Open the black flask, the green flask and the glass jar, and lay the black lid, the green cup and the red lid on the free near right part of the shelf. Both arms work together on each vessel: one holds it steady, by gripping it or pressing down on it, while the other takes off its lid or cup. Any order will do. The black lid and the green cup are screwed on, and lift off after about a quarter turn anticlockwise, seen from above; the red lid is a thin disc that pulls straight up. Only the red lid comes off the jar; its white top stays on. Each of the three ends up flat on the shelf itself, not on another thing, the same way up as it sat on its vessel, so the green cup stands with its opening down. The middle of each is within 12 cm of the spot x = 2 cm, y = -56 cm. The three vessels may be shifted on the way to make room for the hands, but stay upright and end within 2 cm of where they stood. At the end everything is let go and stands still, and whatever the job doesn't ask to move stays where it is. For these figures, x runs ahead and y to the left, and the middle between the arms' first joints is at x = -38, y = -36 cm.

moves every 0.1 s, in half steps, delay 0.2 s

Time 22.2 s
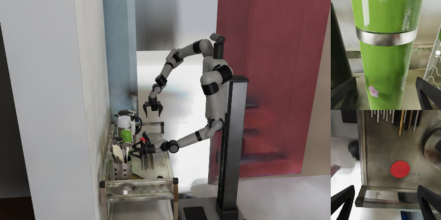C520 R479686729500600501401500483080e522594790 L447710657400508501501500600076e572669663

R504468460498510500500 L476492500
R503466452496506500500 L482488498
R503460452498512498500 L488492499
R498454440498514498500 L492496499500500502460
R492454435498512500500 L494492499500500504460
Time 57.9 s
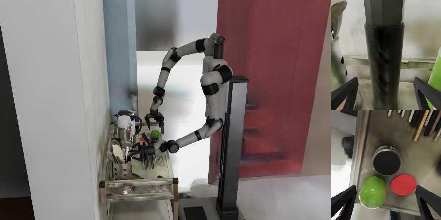C520 R482710736501600500407501464076e516590776 L448703634402505480480500598071e572670666

hold
hold
hold
hold
hold
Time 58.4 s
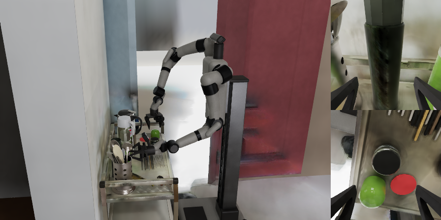C520 R481710736501600500407501464076e516590776 L448703634402505480480500598071e572670666

hold
hold
hold
hold
hold
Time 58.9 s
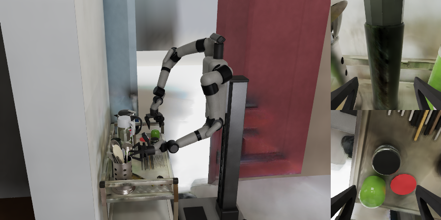C520 R481710736501600500407501464076e516590776 L448703634402505480480500598071e572670666

hold
hold
hold
hold
hold
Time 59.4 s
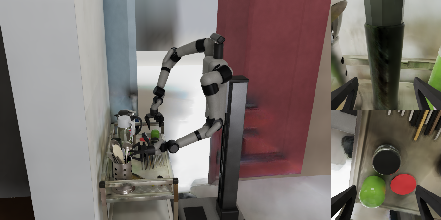C520 R481710736501600500407501464076e516590776 L448703634402505480480500598071e572670666

done
